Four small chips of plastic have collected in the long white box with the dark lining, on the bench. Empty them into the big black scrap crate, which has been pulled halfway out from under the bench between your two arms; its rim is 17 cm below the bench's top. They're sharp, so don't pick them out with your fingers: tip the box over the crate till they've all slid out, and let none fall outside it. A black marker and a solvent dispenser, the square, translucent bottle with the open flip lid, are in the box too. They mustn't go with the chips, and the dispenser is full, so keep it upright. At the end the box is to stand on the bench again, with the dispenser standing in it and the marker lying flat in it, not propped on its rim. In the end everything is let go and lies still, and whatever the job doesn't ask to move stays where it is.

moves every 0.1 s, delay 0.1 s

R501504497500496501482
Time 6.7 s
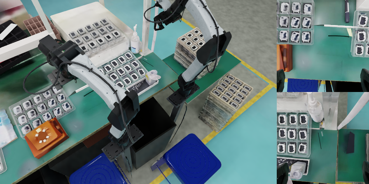C557 R530652456466587535576503565098 L427655370471589534576500565098

R501508494500491502482
R501514487501483504491
R502515482503477506500
R501518478504472508500
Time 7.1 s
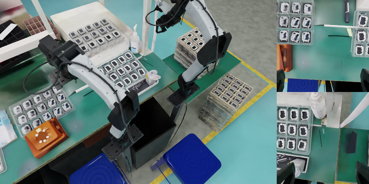C557 R531657455464588531570504571081 L427655370471589534576500565098

R498519477504469509500
R496521476504467510500
R495521476505466511500
R495521475506465511500
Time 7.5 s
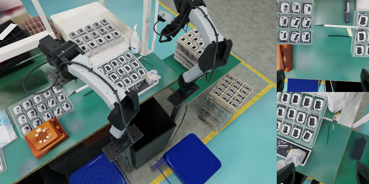C557 R533667448452586519549508587081 L427655370471589534576500565098

R494520475507465512500
R495520475507466512500
R495521474507466513500
R495522475508466513500
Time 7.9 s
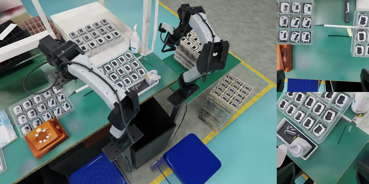C557 R534677441442582503519510598081 L427655370471589534576500565098

R495523476508467513500
R495525478507468513500
R494527479506469512500
R493526482506472511500
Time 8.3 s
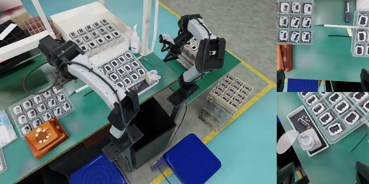C557 R534687433437577485487508599081 L427655370471589534576500565098

R492524485505475510500
R490522489505480508500
R489522491503483507500
R489518492502486505500
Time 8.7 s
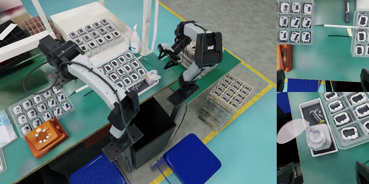C557 R533697429438574472462504593081 L427655370471589534576500565098

R490516493500489504500
R492508495500493504500
R495503496499497503500
R496499498500499503500
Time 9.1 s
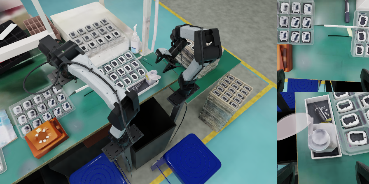C557 R531703427441573466452502588081 L427655370471589534576500565098

R496498498499500503500
R496498498499500503500
R496497499499500503500
R497498499
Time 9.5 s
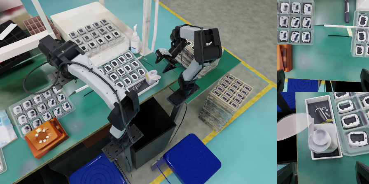C557 R531703427440573466452502588081 L427655370471589534576500565098

R498498500
hold
hold
hold
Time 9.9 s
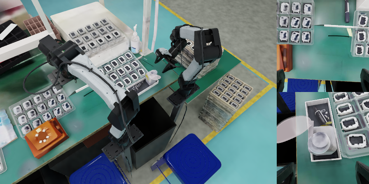C557 R530702427439571466452501588081 L427655370471589534576500565098

hold
R496509496500499500500
R491517493500498500500
R486525489
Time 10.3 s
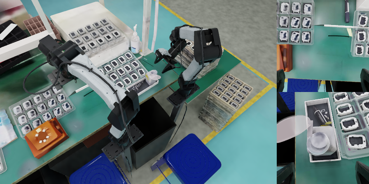C557 R529704426439571466450499587081 L427655370471589534576500565098

R484527487497499499500
R485524486495501498500
R486520487495503497500
R488516490495504498500
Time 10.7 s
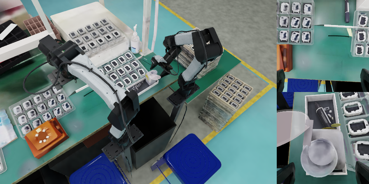C557 R524713423440572464446497584081 L427655370471589534576500565098

R489513491495504498500
R491510492495504498500
R492509493496504498500
R495505496496504498500
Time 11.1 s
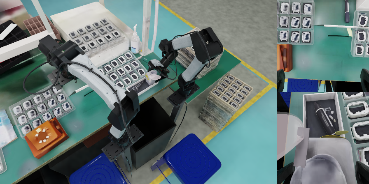C557 R520718420440571463446498584081 L427655370471589534576500565098

R498502498497504498500
R499501500498503498500
hold
R500500501499502499460
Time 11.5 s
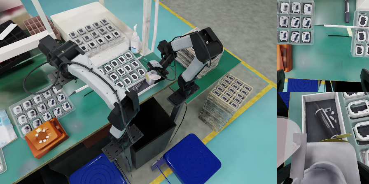C557 R519719419441571463448501585081 L427655370471589534576500565098

R500500501499501500460
R500500501500501500460
R500500501500501500460
R500500501500501500461
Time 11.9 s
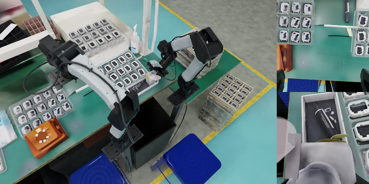C557 R519719419440571463448501586040 L427655370471589534576500565098

R500500500500501500461
R500500500500500500461
R500487501
R499475501
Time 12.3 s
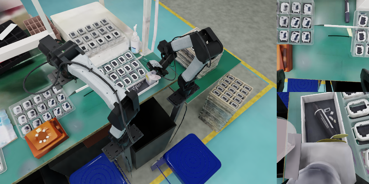C557 R519719419441571463449502586039 L427655370471589534576500565098

R499455509502503501490
R497439521506506503490
R504456535507515504490
R513480545507522503490
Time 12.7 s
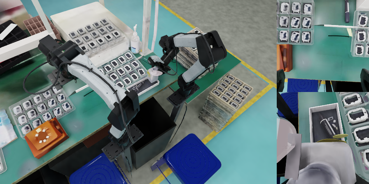C557 R521707419440571463453506588039 L427655370471589534576500565098

R521498545503526501490
R523503544502526501490
R523508540501526500490
R523511535499525500490
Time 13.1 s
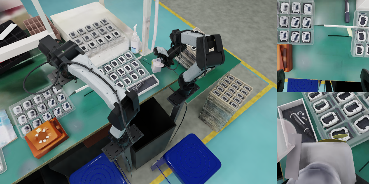C557 R527706434431572486480500598039 L427655370471589534576500565098

R519520526497520500490
R514528519497516500490
R508531508496509500490
R505529501496505500490
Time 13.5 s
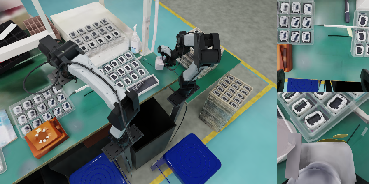C557 R533714444430571502501498600039 L427655370471589534576500565098

R503523500497503500490
R502519500
R501510501
R501504500
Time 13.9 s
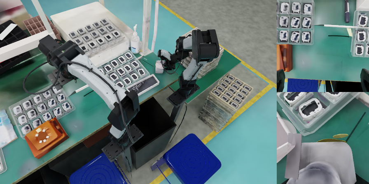C557 R533721444430571503505501600039 L427655370471589534576500565098

R502504500
R502504499
R502504499
R502504499
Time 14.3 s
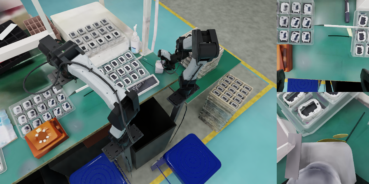C557 R533721444429571503505501600039 L427655370471589534576500565098

R502503499
R502503499
R502503499
R502503499
R502503499
R502503499
R502503499
R502503499500500498529
R502503499500500498529
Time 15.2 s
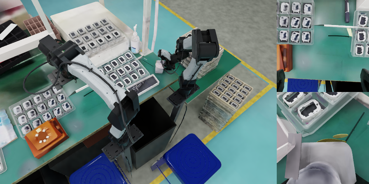C557 R533721444429570503506501600042 L427655370471589534576500565098

R502503499500499498524
R500498502
R499496503
R498496503
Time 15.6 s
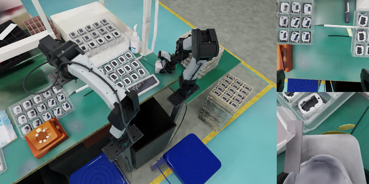C557 R534723443431572502505502600068 L427655370471589534576500565098

R507487503501500501513
R516478502501500501513
R525467507505500502506
R529460513510498502500
